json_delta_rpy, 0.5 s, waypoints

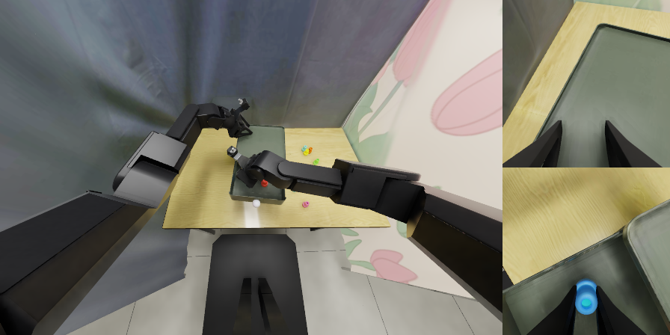R 459 53 187, 26 39 -88, 83 -56 -1, 18. L 660 35 226, 23 -75 -62, -96 -28 -1, 40. Base. Camera 216 26 672, 49 -1 -87, 0 -100 0

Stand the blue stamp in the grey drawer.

{"right": {"position": {"x": -2.2, "y": -0.3, "z": -3.9}, "rotation": {"roll": -0.1, "pitch": 0.4, "yaw": -0.1}, "grip": 0.04}, "left": {"position": {"x": -5.0, "y": -0.3, "z": -8.8}, "rotation": {"roll": 0.9, "pitch": 1.3, "yaw": -0.1}}, "base": {"forward": -0.1, "left": 0.0, "turn_left": 0.0}}
